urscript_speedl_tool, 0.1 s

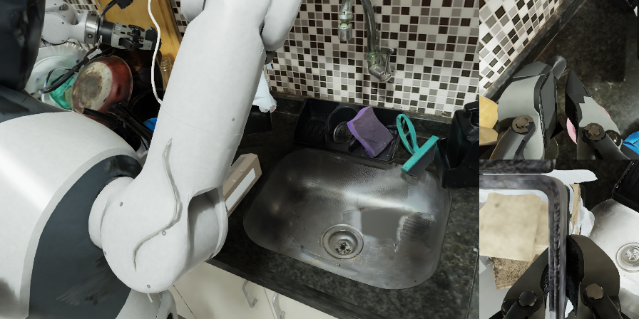R -46 441 795, -20 91 37, 98 22 -1, 6. L -319 439 958, 87 49 10, 12 -1 -99, 0. Camera 731, -15 68 72, 98 21 0

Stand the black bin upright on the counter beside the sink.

speedl(in_tool([0.087, -0.018, 0.078, 0.09, -0.06, -0.25]), a=5) # right
rq_move(255) # right
speedl(in_tool([-0.016, -0.007, 0.048, -0.08, 0.07, 0.01]), a=5) # left
rq_move(255) # left
